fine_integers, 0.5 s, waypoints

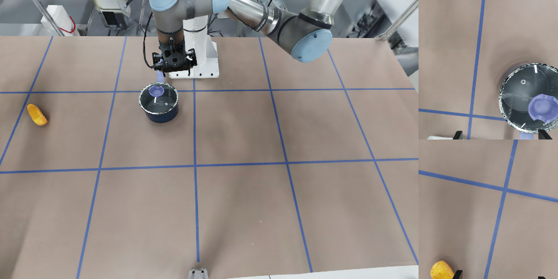R 481 -796 177, -8 -7 -99, 14 -99 6, 87. L 308 -67 235, -12 -1 -99, 13 -99 -1, 88. Camera 854 -1 808, -42 6 -91, 6 100 4
48051,-79587,17665,30692,2101,-1369,8718,30821,-6745,23475,31272,2126,-1972,8760

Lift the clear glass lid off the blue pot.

48051,-79586,17666,30692,2101,-1368,8718,29248,-16410,23937,31171,2504,-2133,8760
